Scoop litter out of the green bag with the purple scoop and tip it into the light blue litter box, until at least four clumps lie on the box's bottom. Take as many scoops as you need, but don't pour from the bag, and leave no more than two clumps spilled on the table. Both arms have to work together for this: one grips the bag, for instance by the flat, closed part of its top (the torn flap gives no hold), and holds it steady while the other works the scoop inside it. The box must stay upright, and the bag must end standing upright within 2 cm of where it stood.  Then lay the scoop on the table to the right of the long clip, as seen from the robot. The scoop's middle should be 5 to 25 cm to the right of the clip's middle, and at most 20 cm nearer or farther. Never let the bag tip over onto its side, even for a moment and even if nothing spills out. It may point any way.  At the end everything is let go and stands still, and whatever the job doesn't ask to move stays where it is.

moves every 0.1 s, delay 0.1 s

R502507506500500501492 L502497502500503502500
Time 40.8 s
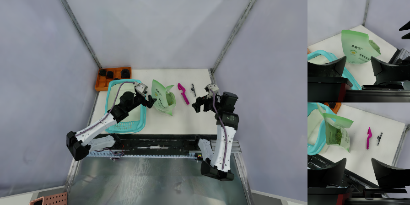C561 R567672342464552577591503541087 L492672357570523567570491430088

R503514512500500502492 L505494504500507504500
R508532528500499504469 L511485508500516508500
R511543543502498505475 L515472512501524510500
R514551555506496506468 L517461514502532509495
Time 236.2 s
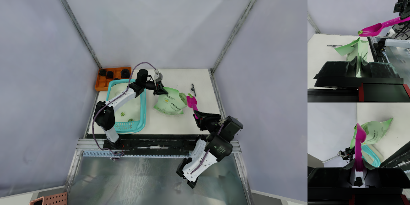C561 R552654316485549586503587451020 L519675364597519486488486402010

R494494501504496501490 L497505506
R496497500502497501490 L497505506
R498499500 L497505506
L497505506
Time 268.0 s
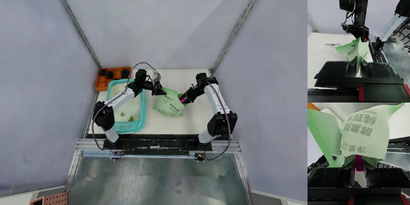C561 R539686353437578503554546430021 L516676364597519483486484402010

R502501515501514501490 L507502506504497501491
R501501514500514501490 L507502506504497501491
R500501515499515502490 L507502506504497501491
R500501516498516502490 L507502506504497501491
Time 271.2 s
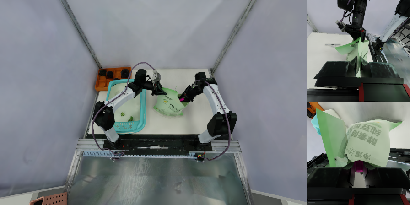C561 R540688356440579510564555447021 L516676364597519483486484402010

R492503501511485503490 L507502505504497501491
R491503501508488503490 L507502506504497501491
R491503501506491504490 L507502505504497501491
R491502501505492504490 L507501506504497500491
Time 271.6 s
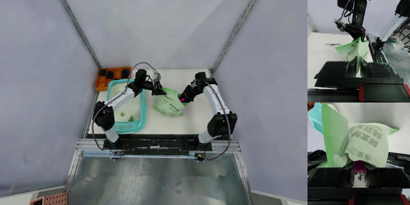C561 R540689356440579510569558457021 L516676364597519483486484402010

R491502501504493504490 L507502505504497501491
R491502501504493504490 L507501506504497501491
R491502501504493504490 L507502506504497501491
R491502501504493504490 L507501505504497501491
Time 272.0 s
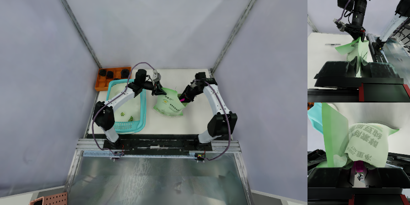C561 R540689356440579510569558458021 L516676364597519483486484402010

R491502501504493504490 L507501506504497500491
R491502501504493504490 L507501506504497500491
R491502501503494504490 L507502506504497501491
R491502501503494504490 L507502505504497501491
R491498501496506502490 L507502506504497501491
R492494501488518501490 L507501506504497500491
R490493503479529503490 L507502506504497501491
R488492506474536504490 L507501505504497501491
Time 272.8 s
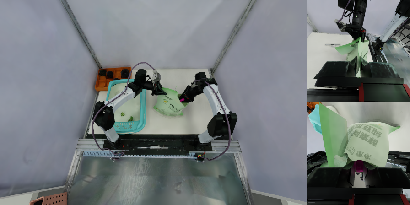C561 R540688356440580510565556448021 L516676364597519483486484402010

R488492510475536504490 L507501505504497500491
R489493512477534504490 L507502506504497501491
R490493512484525504490 L507502506504497501491
R491494512490518503490 L507502505504497501491
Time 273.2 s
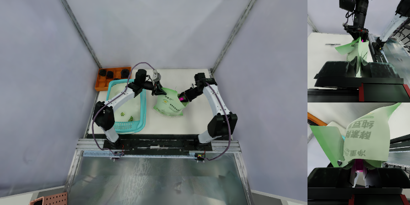C561 R538687356442581508542538418021 L516676364597519483486484402010

R492495509501503502490 L507501505504497500491
R492495506511490502490 L507502505504497501491
R493497503523473501490 L507501505504497500491
R495498500532461500490 L507502505504497500491
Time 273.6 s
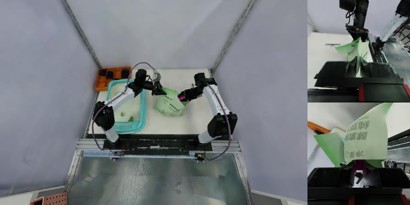C561 R538687358443582509535534413021 L516676364597519483486484402010

R497500498540449499490 L507502506504497501491
R499502497545441498490 L507502505504497500491
R501504494549437497490 L507502505504498500491
R503506491551435496490 L507502505504498500491
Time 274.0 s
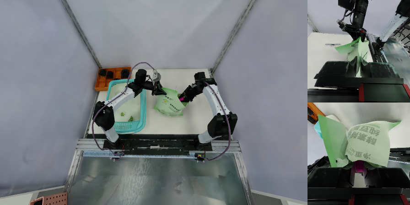C561 R540688357443581513565554447021 L516676364597519483486484402010

R500506491548435494490 L507502505504498500491
R498504495545436493490 L507502505504498500491
R497502498538446493490 L507502505504498500491
R497502501532453493490 L507501505504498500491
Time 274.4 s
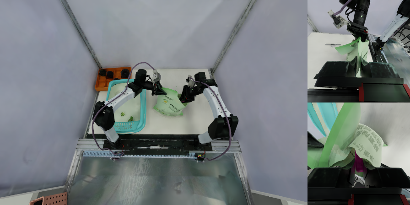C561 R542690354441580515581558511021 L516676364597519483486483402010

R496502502521467495490 L507501505504498500491
R494502503514478497490 L507502505504498500491
R495502503502495501490 L507502505504498500491
R496503503493509504490 L507502505504498500491
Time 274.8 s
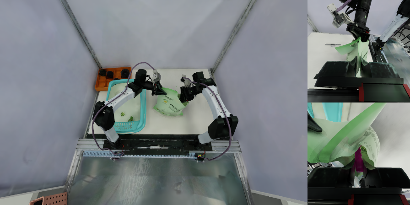C561 R542691353442580512576549542021 L516676364597519483486483402010

R494502504482526509490 L507502505504498500491
R493502504473539513490 L507502505504498500491
R490498509465547513490 L507502505504498500491
R487493514461551511490 L507501505504498500491
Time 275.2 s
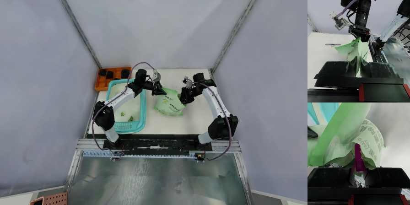C561 R542691351440580510580558514021 L516676364597519483486483402010

R484489520459554508490 L507502505504498500491
R481488524458557506490 L507502505504498500491
R482490524461555507490 L507501505504498500491
R486491522465552506490 L507501505504498500491
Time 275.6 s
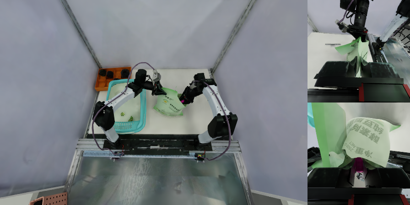C561 R538688353440580507567555451021 L516676364597519483486483402010

R491494519472543505490 L507502505504498500491
R494496517478536504490 L507501505504498500491
R495498515488523504490 L507502505504498500491
R495499513495513504490 L507501505504498500491
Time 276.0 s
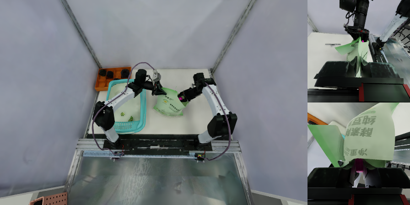C561 R536686357440580508538537415021 L516676364597519483486483402010

R496500509506497502490 L507502505504498500491
R496499506515484500490 L507501505504498500491
R497500503524471499490 L507501505504498500491
R498501502531462498490 L507502505504498500491
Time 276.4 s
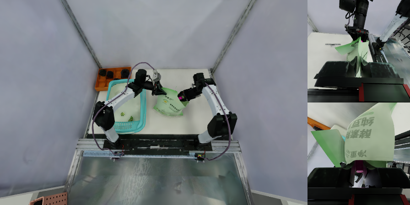C561 R536687358441580509537537415021 L516676364597519483486483402010

R499502500534459498490 L507501505504498500491
R501504499534459499490 L507502505504498500491
R500503500526469500490 L507502505504498500491
R498502501518478501490 L507501505504498500491
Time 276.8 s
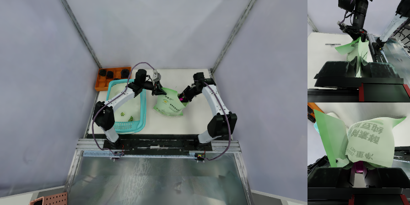C561 R537688356441580511562554443021 L516676364597519483486483402010

R497501501511487502490 L507501505504498500491
R497500501508491502490 L507501505504498500491
R496500502506493503490 L507502505504498500491
R496500502505494503490 L507502505504498500491
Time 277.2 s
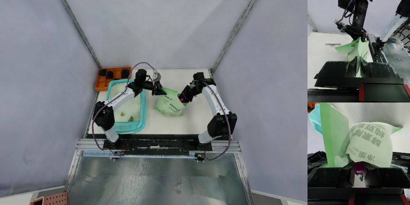C561 R538689356440579511568557454021 L516676364597519483486483402010

R496500502505494503490 L507501505504498500491
R496499502505495503490 L507502505504498500491
R496499502505495503490 L507501505504498500491
R496499502504495503490 L507501505504498500491
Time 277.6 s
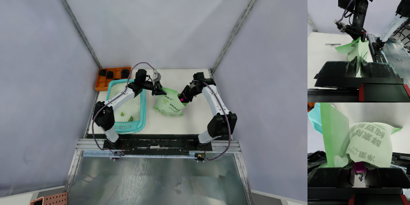C561 R538689356440579511568558455021 L516676364597519483486483402010

R496499502504495503490 L507502505504498500491
R496499502504495503490 L507502505504498500491
R496499502504495503490 L507501505504498500491
R498501500515483502490 L507502505504498500491
R501503498525471501490 L507502505504498500491
R502504498536457498490 L507502505504498500491
R501505499542449496490 L507502505504498500491
R500503502542447495490 L507502505504498500491
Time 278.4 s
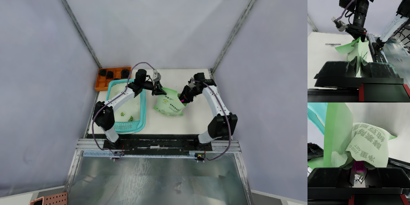C561 R539690355439579512576562481021 L516676364597519483487483402010

R498502502541448494490 L507502505504498500491
R497501503533458495490 L507502505504498500491
R497500504526469497490 L507501505504498500491
R495499504510487501490 L507501505504498500491
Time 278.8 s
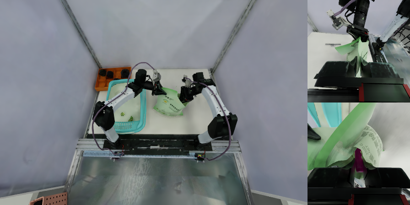C561 R541692354439579512577555531021 L516676364597519483487483402010

R494498505498503503490 L507502505504498500491
R491496505484520506490 L507501505505498500491
R489495506473534509490 L507501505505498500491
R487494508464545510490 L507501505504498500491
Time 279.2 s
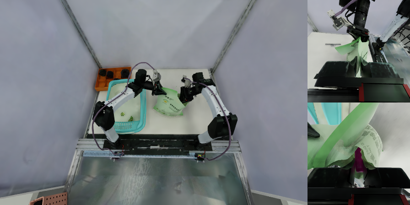C561 R541692353440579511578556526021 L516676364597519483487483402010

R486493510459552511490 L507502505504498500491
R483491512456556510490 L507502505504498500491
R482489515456558509490 L507502505504498500491
R486491516459554509490 L507501505504498500491
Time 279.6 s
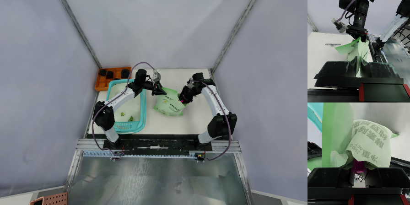C561 R537689354439579509573560466021 L516676364597519483487483402010

R491493517464549509490 L506502505504498500491
R493496517473537508490 L507501505504498500491
R495498516481528507490 L507502505504498500491
R495499514489517506490 L507501505505498500491
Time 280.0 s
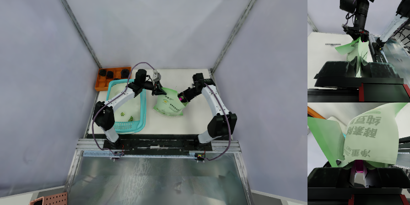C561 R535687356439579508545543421021 L516676364597519483487483402010

R495500513495510505490 L507502505504498500491
R494500510505497503490 L506501505504498500491
R494500508513487501490 L506502505504498500491
R494502506523475499490 L507502505504498500491
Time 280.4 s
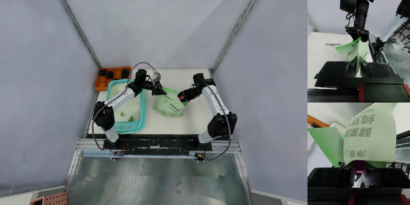C561 R535687357439579508536537415021 L516676364597519483487483402010

R494502504531465498490 L507502505504498500491
R497504503537458498490 L507502505504498500491
R498506502540454499490 L507501505504498500491
R498505503537457499490 L506502505504498500491
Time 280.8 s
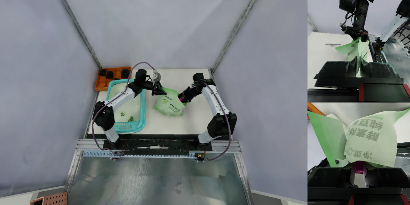C561 R536688356439579509557552437021 L516676364597519483487483402010

R497504504532460499490 L506501505504498500491
R495503504523471501490 L507502505504498500491
R493501505516480502490 L506502505504498500491
R492500506510487503490 L507502505505498500491
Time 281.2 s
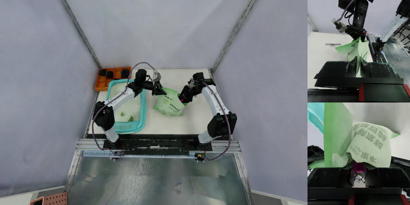C561 R538690355439579511574561470021 L516676364597519483487483402010

R492500505507490503490 L507502505504498500491
R491500505506492503490 L506501505504498500491
R491499505505493503490 L506501505505498500491
R491499506505493503490 L507502505504498500491
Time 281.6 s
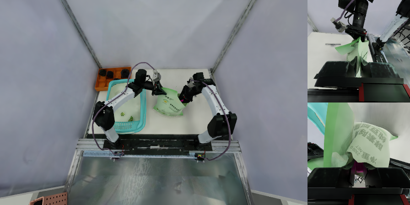C561 R538690355439579511575561475021 L516676364597519483487483402010

R491499505504493503490 L507502505504498500491
R491499506505493503490 L506502505504498500491
R491499506505494503490 L506502505504498500491
R491499506505494504490 L507502505505498500491
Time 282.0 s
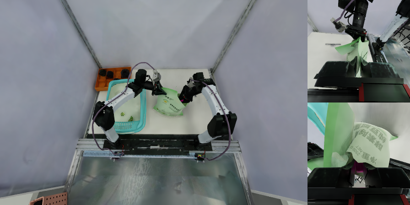C561 R538690355439579511575561476021 L516676364597519484487483402010

R491499506505494504490 L507501505505498500491
R491499505504494503490 L507502505504498500491
R495498504505494505490 L512499503505498502491
R498498503505494508490 L517497502506498505491
R506496501507494512490 L527494499507498509491
R512495499507495515490 L535491496508499512491
R516494497509495518490 L541489492510500513491
R518494496510495518490 L543490489511501514491
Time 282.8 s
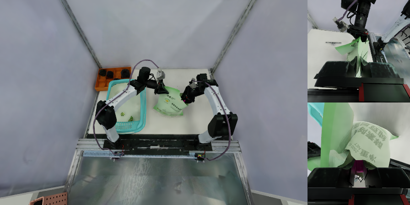C561 R542690354433573511570567475021 L521674364595527486490482402010

R519495495512495519490 L543493488511501514491
R520495494513496519490 L543494488511502515491
R520495492513498519490 L540496488510502513491
R520495490514500518490 L535497490509502512491
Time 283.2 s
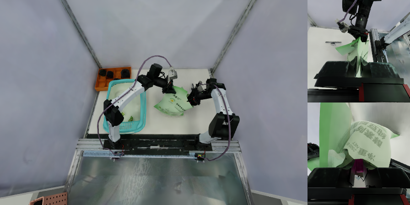C561 R551690351422561515556579474021 L533670362590541487493485401010

R515494492514499516490 L525499492508502509491
R512492495515499514490 L518501495506502506491
R508489500517495511490 L507502499505502503491
R505486505518493510490 L500503502504501501491
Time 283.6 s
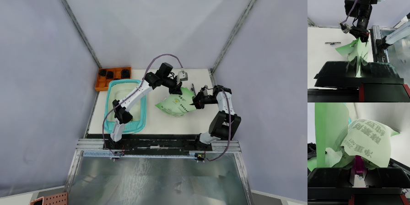C561 R557691347416550520545586474021 L541669358586550488492489401010

R505482509520493509490 L494504505503501498491
R507478512522494508490 L489506507502501496491
R510475514523496505490 L482507510501500494491
R511473518522499504490 L476509514500500493491
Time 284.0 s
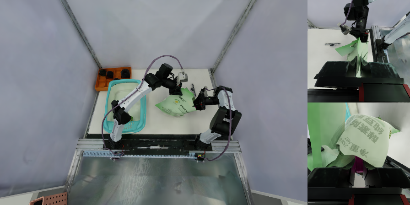C561 R559692344413547513544587479021 L541669357587548487491491401010

R510471520521501503490 L473510515499500491491
R508470520520502503490 L471511517498499490491
R506471519518504503490 L470513518498499490491
R506472518517505502490 L469513519498498490491
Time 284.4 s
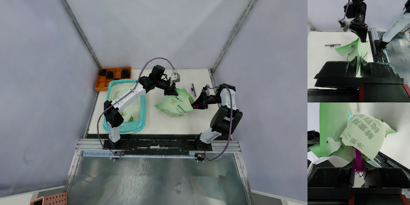C561 R562689344413548513546587484021 L533670358591539485488491401010

R505472515516507501490 L469515519497498490491
R505471513516508500490 L470515518497498490491
R504466510516511500490 L473514518498497491491
R505465506514513499490 L475514517498497492491
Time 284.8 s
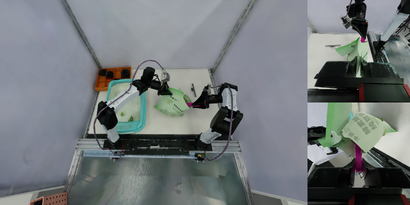C561 R563686344414548516546587483021 L524672360595527483486488402010

R505463501512516498490 L481513515498496494491
R505461498510518498490 L485511514499496496491
R504460497511519498490 L491509512500496499491
R504458497512520498490 L495508511500496500491
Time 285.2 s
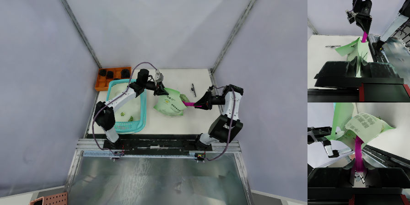C561 R564680340420554527549584477021 L519674362597519482485487402010

R501457496513520498490 L496507510501496501491
R500457494514520498490 L496507510501496501491
R498458490514522499490 L496507510501496501491
R496459487514525501490 L496507510500496502491
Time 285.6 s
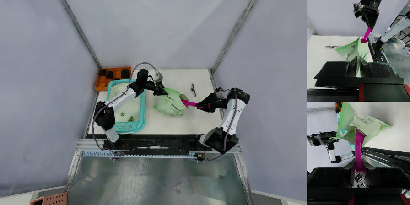C561 R564673335430557542548582469021 L519674362597518482484487402010

R494460487514525502490 L496507511500495502491
R491461488514524504490 L496507510501495502491
R486461490513524507490 L497507510501496502491
R483460491514526510490 L498506509501496502491
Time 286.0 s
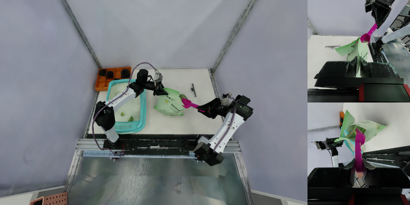C561 R563667328447561560543579457021 L519674363597518482484486402010

R479459488515527509490 L499505508501496502491
R476458486516527507490 L499505508501496502491
R476459485517525506490 L499505508501496502491
R476459485517524505490 L499505508501496502491
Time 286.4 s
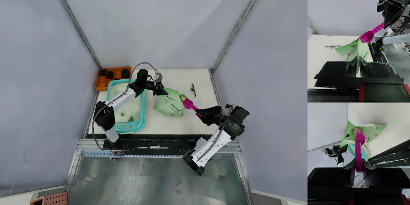C561 R557664321469559574527580447021 L519675363597518482485486402010

R480459488518522504490 L498505508501496502491
R481460489519519503490 L498506508501496502491
R483463493519513503490 L498506508501496502491
R484466496518508502490 L498506508501496501491
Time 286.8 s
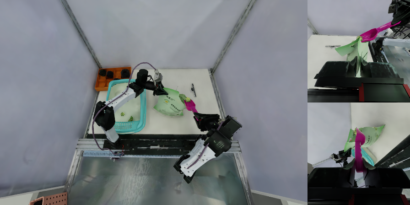C561 R554661315490557582509582444021 L518675363597518482485486402010

R485468500517501501490 L498506508501496501491
R485468502516497499490 L498506508501496501491
R484469503516494497490 L498505508501497502491
R484469503516492496490 L499505507502497502491
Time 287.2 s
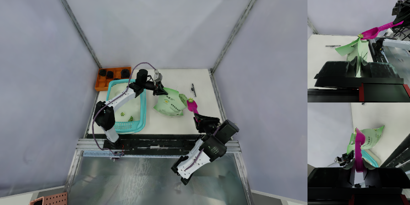C561 R554661314498556583500583444021 L518675363597518483485486402010

R483469503516491496490 L499505507502497502491
R482470503516491496490 L499505507502497502491
R483471503516490496490 L499505507502497502491
R484476504514490498490 L499505507502497502491
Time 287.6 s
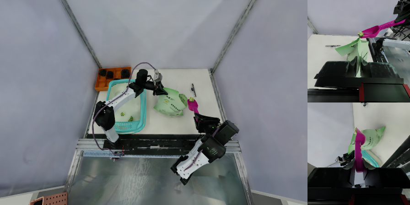C561 R553659314500553585501585447021 L518675363597518483485486402010

R487480505512491499490 L499505507502497502491
R490484506509492499490 L499505507502497502491
R492487504507493499490 L499505507502497502491
R494491503505495500490 L499505507502497502491
